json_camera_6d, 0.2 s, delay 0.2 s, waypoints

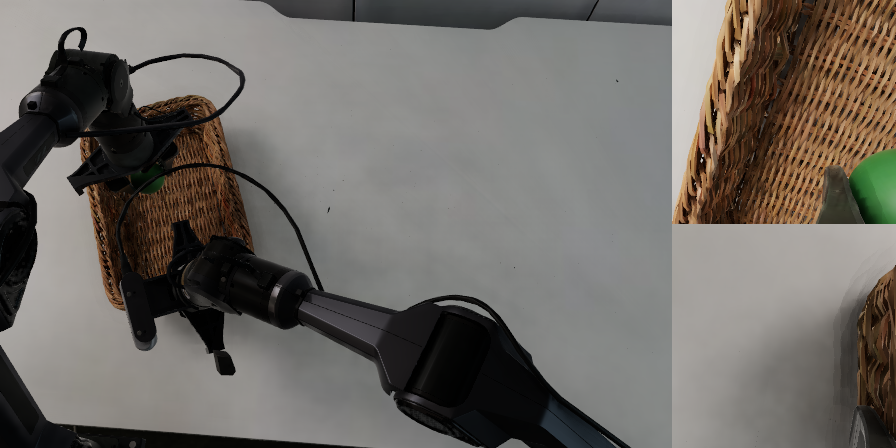R -197 89 898, -36 17 92, -28 -96 6, 13. L -251 -64 898, -1 38 92, 80 -55 24, 43. Camera 930, 0 -36 -93
{"right": {"position": [-0.197, 0.089, 0.898], "rotation": [-0.890, 0.237, -0.390, -0.283, -0.957, 0.064], "gripper": 0.013}, "left": {"position": [-0.251, -0.064, 0.898], "rotation": [-0.601, -0.740, 0.301, 0.799, -0.552, 0.239], "gripper": 0.043}}

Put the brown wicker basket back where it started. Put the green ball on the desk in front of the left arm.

{"right": {"position": [-0.203, 0.078, 0.879], "rotation": [-0.879, 0.238, -0.413, -0.273, -0.962, 0.027], "gripper": 0.000}, "left": {"position": [-0.251, -0.075, 0.873], "rotation": [-0.599, -0.746, 0.293, 0.801, -0.552, 0.233], "gripper": 0.000}}
